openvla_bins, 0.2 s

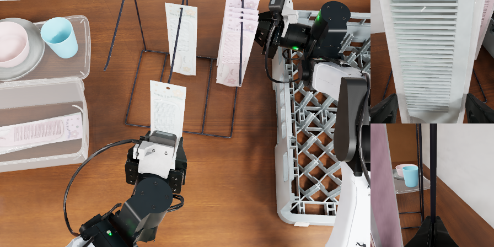R 121 -220 859, -95 -28 11, 30 -90 32, 4. L -40 33 756, 19 -75 63, 98 18 -7, 60. Camera 892, 0 -37 -93

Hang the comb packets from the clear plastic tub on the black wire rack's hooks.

128 128 128 128 128 128 0 128 128 129 128 128 128 51
